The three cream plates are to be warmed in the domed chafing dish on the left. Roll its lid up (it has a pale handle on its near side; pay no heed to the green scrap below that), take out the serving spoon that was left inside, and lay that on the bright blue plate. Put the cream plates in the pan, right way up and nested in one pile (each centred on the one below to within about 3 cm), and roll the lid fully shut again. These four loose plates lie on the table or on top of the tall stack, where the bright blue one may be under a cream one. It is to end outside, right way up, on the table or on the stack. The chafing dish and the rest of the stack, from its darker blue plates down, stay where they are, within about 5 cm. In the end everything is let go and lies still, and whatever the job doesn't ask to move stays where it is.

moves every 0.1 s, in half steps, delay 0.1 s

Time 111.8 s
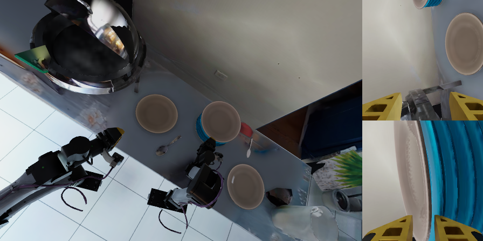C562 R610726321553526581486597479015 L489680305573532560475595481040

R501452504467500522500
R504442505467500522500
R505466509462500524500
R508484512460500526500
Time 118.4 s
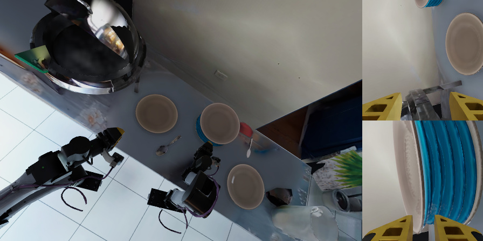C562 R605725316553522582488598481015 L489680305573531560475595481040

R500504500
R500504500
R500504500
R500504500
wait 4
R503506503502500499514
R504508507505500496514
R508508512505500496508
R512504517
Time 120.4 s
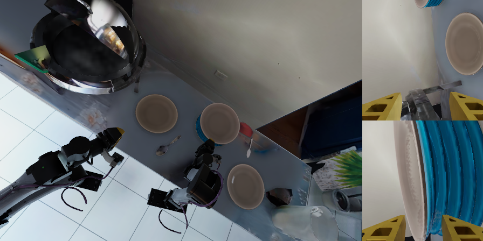C562 R608726320554519582489598484029 L489680305573531560475595481040

R508494512
R508490510
R508486510
R508478510
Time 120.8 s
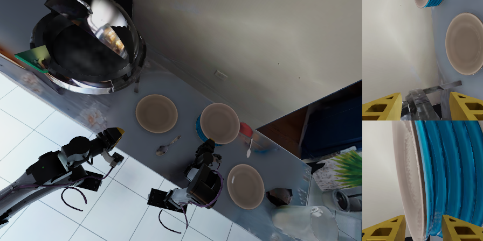C562 R608726320553521582488598482029 L489680305573531560475595481040

R506476511
R506478511
R506482511
R508482512
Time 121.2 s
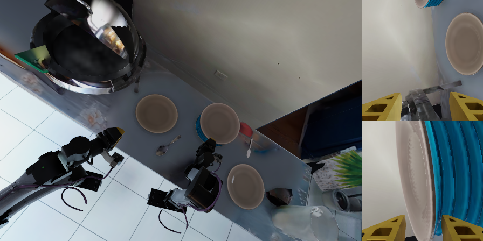C562 R609724320553521582489598483029 L489680305573531560475595481040

R508484510
R508484510
R507486508
R506486511
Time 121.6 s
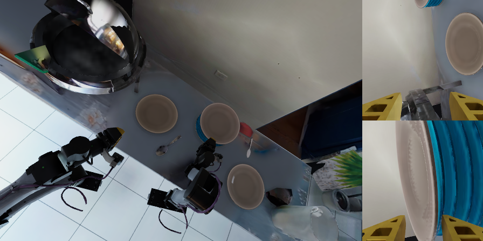C562 R609724320553522582488598482029 L489680305573531560475595481040

R506484511
R506484511
R506486506
R503492503
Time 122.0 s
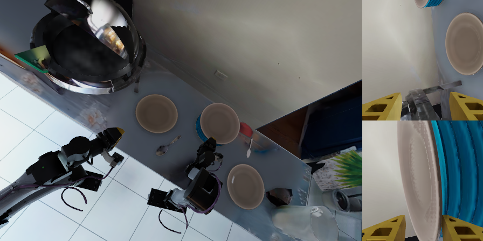C562 R609723321553521582488598482029 L489680305573531560475595481040

R503490503
R501490504
R501490504
R501492502
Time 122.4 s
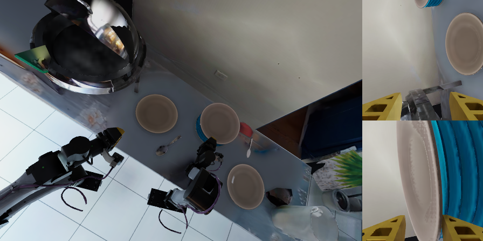C562 R609723321553521582488598482029 L489680305573531560475595481040

R503494501
R503494501
R501494502
R501494502
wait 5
R500492500
R501488502
R504484505498500501500
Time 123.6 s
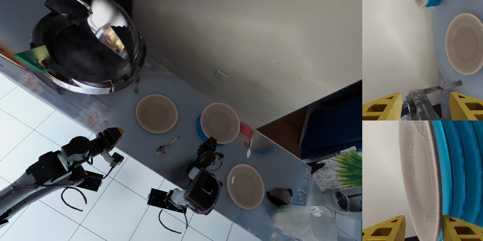C562 R610721322554520582489598484029 L489680305573531560475595481040

R504488507495500504500
R505498509490500508500
R505508509488500508500
R508514510486500509500
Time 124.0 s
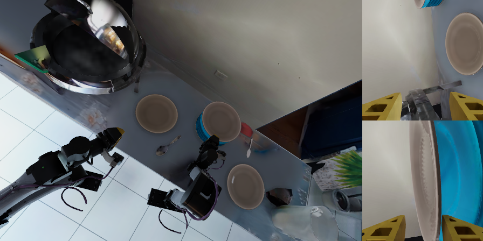C562 R611717323554518582490598485029 L489680305573531560475595481040

R508518510486500509500
R504518507488500508500
R504516507490500508500
R504514507490500508500
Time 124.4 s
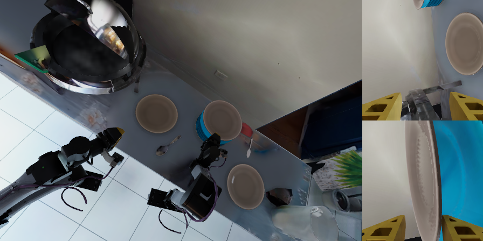C562 R612717325553522582488597481029 L489680305573531560475595481040

R504510507491500505500
R504508507491500505500
R504510507491500505500
R504510505493500504500
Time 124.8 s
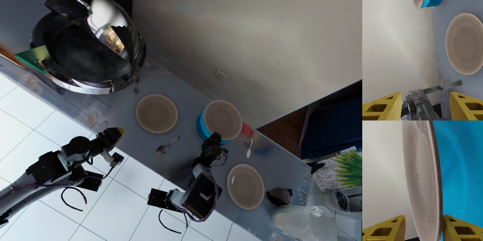C562 R613716327553525581486597479029 L489680305573531560475595481040

R503510501493500504500
R499512498495502504500
R499512498495500504500
R499512498
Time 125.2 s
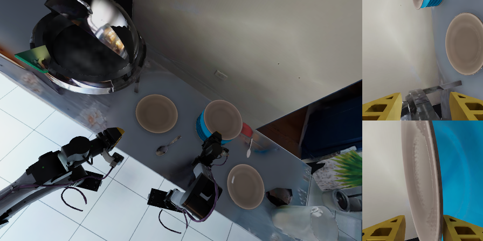C562 R613716327553526581485597478029 L489680305573531560475595481040

R499512498
R497510499
R499510498
R499508498
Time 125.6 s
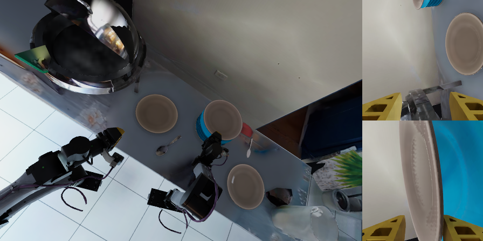C562 R613717327552528581485596477029 L489680305573531560475595481040

R500504500
hold
hold
hold
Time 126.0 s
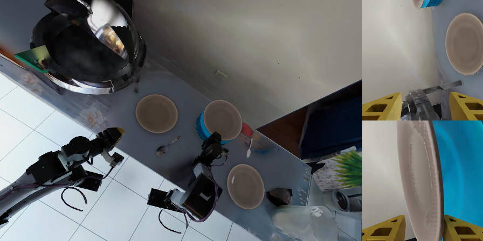C562 R613718327552529580484596476029 L489680305573531560475595481040

hold
R504500505
R505500509
R508500512
R509502514
R508508510
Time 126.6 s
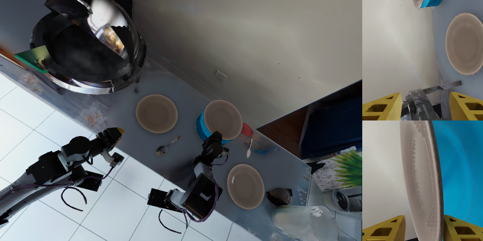C562 R614715328553527581485596478029 L489680305573531560475595481040

R504514507
R503520503
R501522504
R501520502
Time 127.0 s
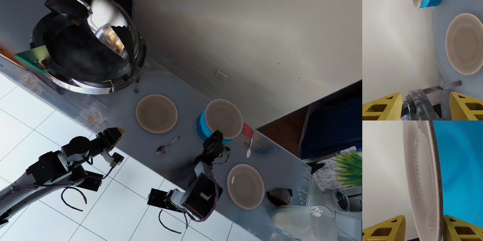C562 R614715329553526581485596478029 L489680305573531560475595481040

R501520502
R501514502
R501508502
hold
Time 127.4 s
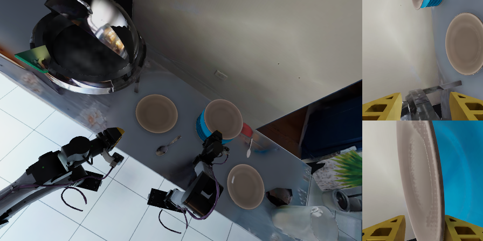C562 R615718329552529580484596476029 L489680305573531560475595481040

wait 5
R501496502
R501496502
hold
hold
R500502500500500500471
R500506500498500501471
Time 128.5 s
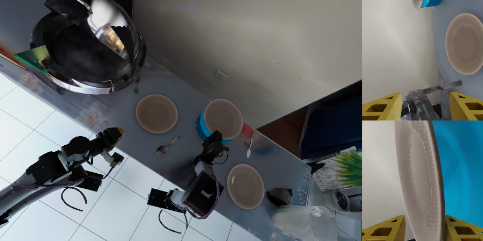C562 R615718329552529580484596476012 L489680305573531560475595481040

R500506500498500501488
R500504500
R499504498
R499506498
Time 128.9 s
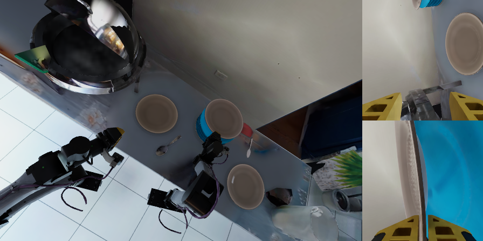C562 R615718329552529580484596476003 L489680305573531560475595481040

R496478495496500501497
R495450491
R489430481494500502497
R481414470494500502497
R478406465
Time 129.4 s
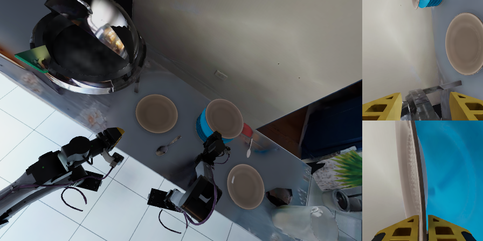C562 R614714328552533579481594473003 L489680305573531560475595481040

R476404462498500501497
R481434470
R488462479
R494484487
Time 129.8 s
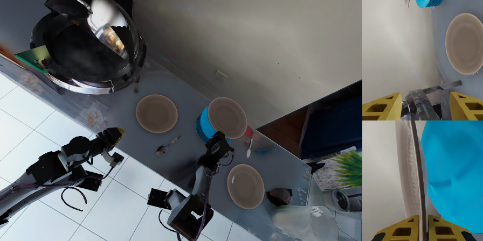C562 R611702324551534579481594472003 L489680305573531560475595481040

R495488491
R498476494504500494497
R499470496506500494497
R501468496508500493497
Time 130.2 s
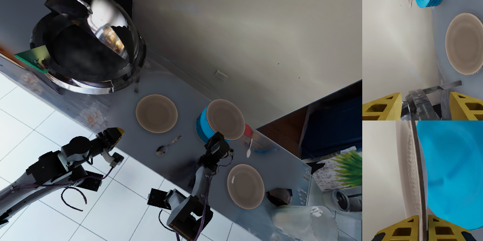C562 R611704323550537578479593469003 L489680305573531560475595481040

R499470498506500494497
R502480499504500494497
R503490501
R503494501
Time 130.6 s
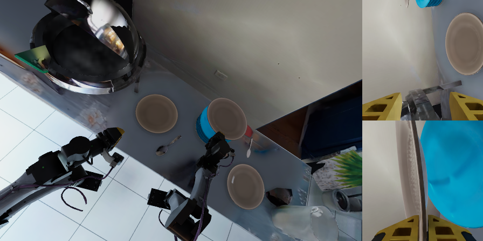C562 R610701323551535579480594471003 L489680305573531560475595481040

R503494501
R503494501
R503494501
R503494501
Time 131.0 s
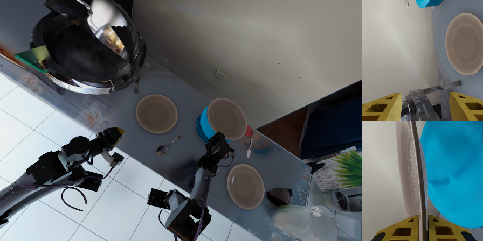C562 R610701323551535579481594471003 L489680305573531560475595481040

R501494502
R501496502
hold
hold
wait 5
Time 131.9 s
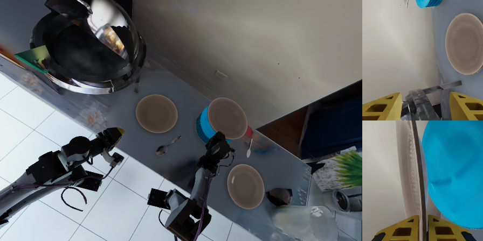C562 R610700323551534579482594472003 L489680305573531560475595481040

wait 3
R470498500501492502497
R440494497501484502497
R412492496501476502497
R422508493497478503497
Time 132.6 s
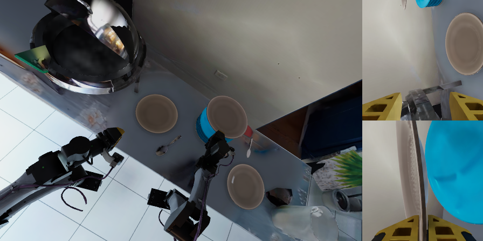C562 R605694324549528583486596476003 L489680305573531560475595481040

R418534488488476508497
R411558488481474511497
R396564487479468512497
R413560486480474509497
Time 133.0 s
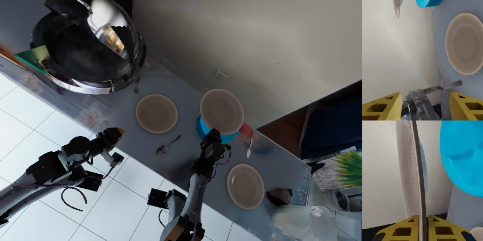C562 R595690324541524588490597478003 L489680305573531560475595481040

R416554484482474508497
R412552484480472509497
R399552482480468509497
R418554484479474507497
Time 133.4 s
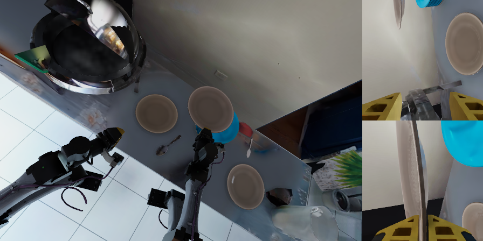C562 R581688323528525593493597476003 L489680305573531560475595481040

R421552481479474507497
R418554477479472505497
R404550474479468505497
R422548476480474505497
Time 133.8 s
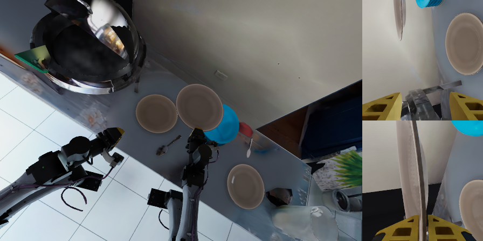C562 R568686322515525596497597475003 L489680305573531560475595481040

R425546473480474503497
R426546470480472503497
R412538467480468503497
R431536471482474502497
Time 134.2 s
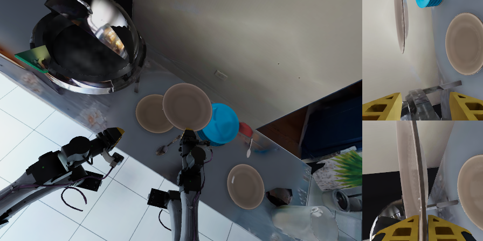C562 R556685319501526597500597474003 L489680305573531560475595481040

R430530469481474500497
R429522465483472500497
R419510462485468501497
R438504466487474500497
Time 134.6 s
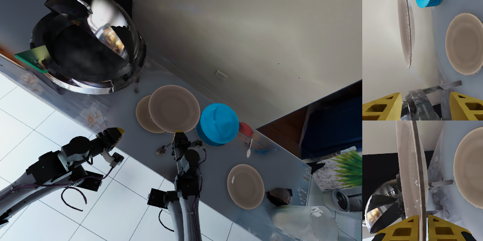C562 R544685315487528595504596472003 L489680305573531560475595481040

R448506471489478499497
R455514473487482498497
R455518475487482498497
R464516476487486498497
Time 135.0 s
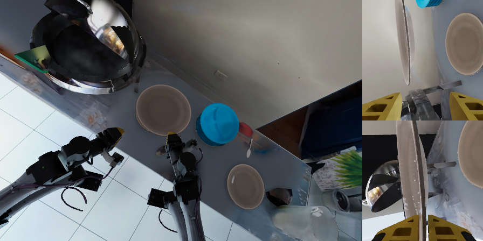C562 R537683312477528593507596473003 L489680305573531560475595481040

R475516481489490498497
R480516484489492498497
R482516485489494499497
R484516484489494499497
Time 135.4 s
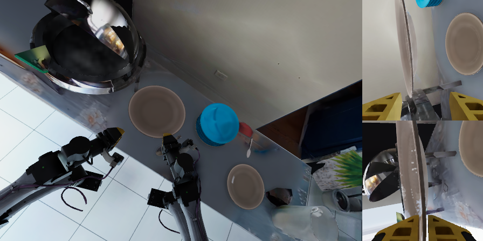C562 R532682310471529591510596473003 L489680305573531560475595481040

R484516484489494499497
R485516486489494499497
R490516489489496499497
R493518492489498499497
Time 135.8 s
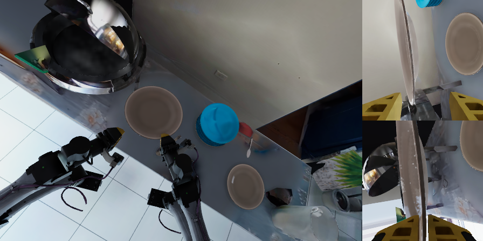C562 R529681308468529590511596473003 L489680305573531560475595481040

R497520492489500499497
R497520492489500499497
R500520494489500499497
R500520494489500499497
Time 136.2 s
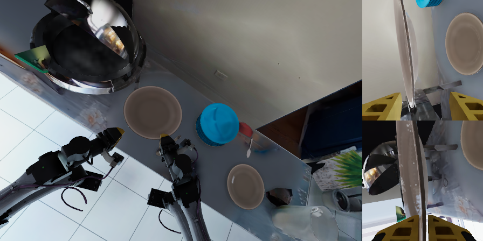C562 R529681308468529590511596473003 L489680305573531560475595481040

R498518494489500499497
R499514496492500501497
R499508498
R500506500
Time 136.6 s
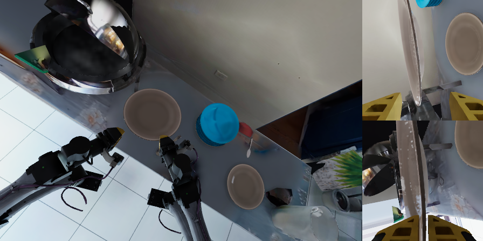C562 R529683307468533589511594469003 L489680305573531560475595481040

hold
hold
hold
L513504513500500500516
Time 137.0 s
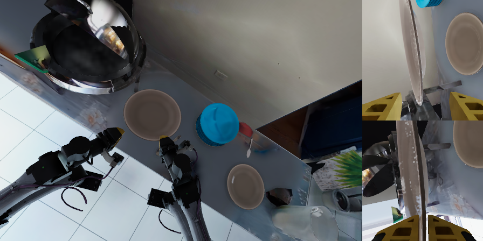C562 R529683307468533589511594468003 L489680305573531560475595481040

L528508526500500500516
L527508524500502500508
L529508528
L527500524
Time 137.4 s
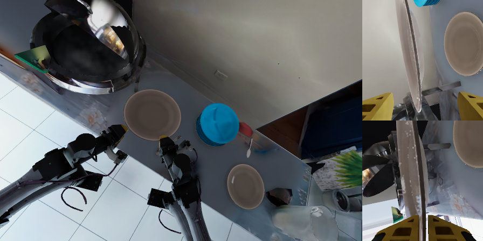C562 R529683307468533589511594468003 L492682308572534561474594479056

L531498523502504495500
L526500514503506497500
L523500511503506497500
L520496510503506497500
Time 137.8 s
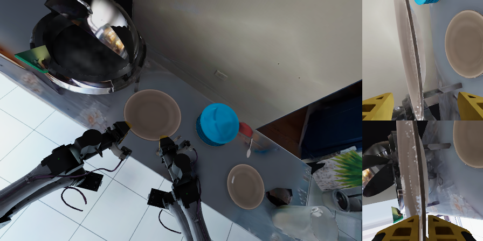C562 R529683307468533589511594468003 L495683312572533561474594478056

L521498512503504497500
L519500512
L518500511
L518500511
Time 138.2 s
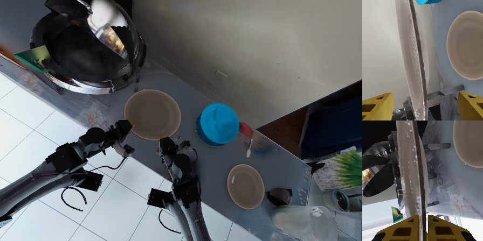C562 R529683307468533589511594468003 L498683314572533561475594479056

L515500507
L510500505
L507500502
L504500499
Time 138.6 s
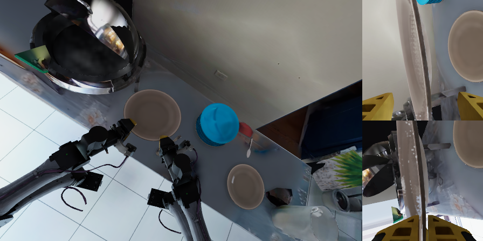C562 R529683307468533589511594468003 L499683315572532561475595479056

L504500499
L504502499
hold
hold
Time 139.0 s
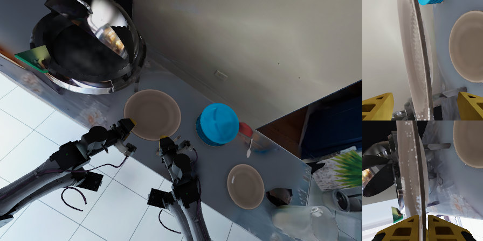C562 R529683307468533589511594468003 L499683315573532561476595480056

hold
hold
hold
hold
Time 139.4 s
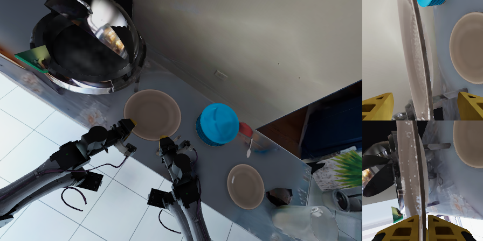C562 R529683307468533589511594468003 L500683315574531560476595480056

L500502500500500500460
L500502500500500500460
L500500500500500500464
L498498501500500500484
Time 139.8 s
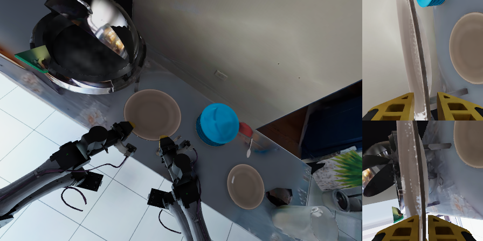C562 R529683307468533589510595469003 L500683315574532560475595480006

L500496500500500500495
R500504500
R500504500
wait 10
R501502497500500500533
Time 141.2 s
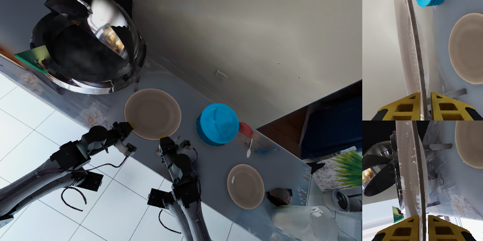C562 R529683307468532589511595470003 L500683315574532560476595479005

R501502497500500500533
R500504500499498498523
R499510498 L499488503502498493497
R499510498 L499486503502498493497
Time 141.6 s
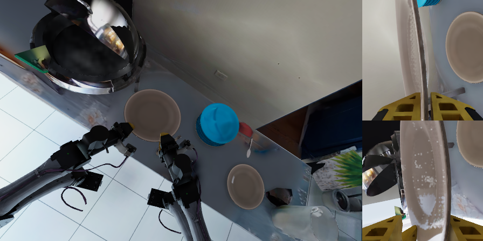C562 R529682307467531589509595470035 L500685315573534559473594479005

R499508498 L501488502502498493497
R509500471 L501490502
R521490444 L501492502
R525488432496500495500 L501492504
R532510447485500480500 L503494501
R535536467472500467500 L501494502
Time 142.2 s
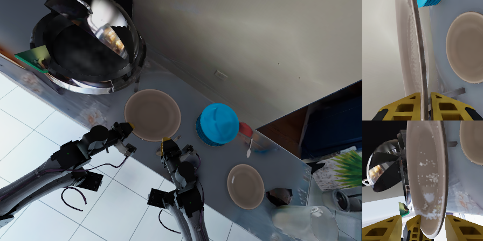C562 R532676300467526590509596475035 L500684315573534559473594479005

R535566486460500459500 L475482508501488496497
R529580492458500457500 L448468514501478496497
R523576492459496461500 L427456517501470496497
R523570492462496462500 L410444516501464497497
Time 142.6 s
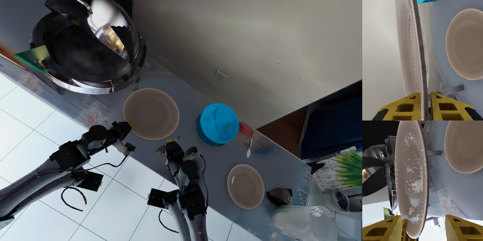C562 R536683300474544586524589462035 L495683317569534564475594477005

R527562493465498461500 L408440515501464497497
R525558493466498463500 L411448512499466498497
R527562493465500461500 L409460512496464501497
R532562495467502459500 L410466510494466502497
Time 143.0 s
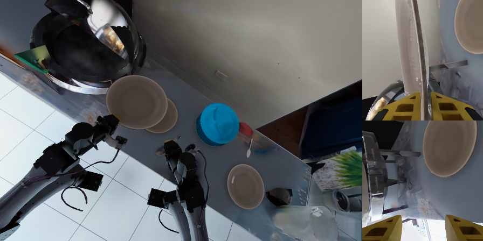C562 R537689300478556580536581453035 L484675321558531576481595476005

R534560495469504460500 L416470508496468501497
R535564496467504459500 L415474510496466501497
R535566496465504455500 L417476510498466501497
R530558496469504460500 L432480506498474501497
